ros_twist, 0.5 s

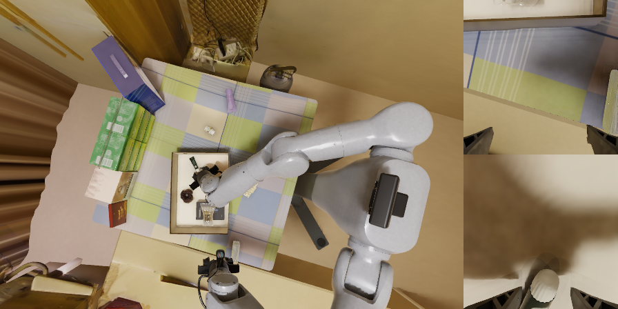R 534 74 25, 49 -17 -86, 56 82 15, 26. L 349 369 192, 18 0 -98, -95 -25 -17, 53. Camera 384 30 1134, 2 -6 -100, -96 -28 0

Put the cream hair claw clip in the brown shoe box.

right_twist: {linear: {x: -0.010, y: -0.020, z: 0.202}, angular: {x: 0.06, y: 0.10, z: 0.01}}
right_gripper: {position: 0.027}
left_twist: {linear: {x: -0.049, y: -0.211, z: -0.004}, angular: {x: 0.05, y: 0.11, z: -0.34}}
left_gripper: {position: 0.053}
